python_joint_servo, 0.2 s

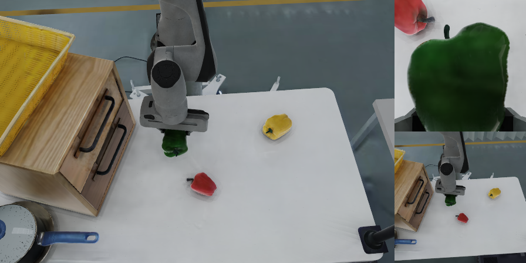R joints -6 16 2 -141 -2 157 54, 479 -30 101, 0 0 -100, -20 -98 0, 62. Camera 981 12 997, -48 2 -88, 9 100 -2
arm.servo_j([-0.102, 0.276, 0.035, -2.462, -0.028, 2.742, 0.942])
arm.gripper.move(0.062)

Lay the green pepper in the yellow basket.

arm.servo_j([-0.075, 0.085, 0.018, -2.479, -0.097, 2.564, 1.000])
arm.gripper.move(0.058)
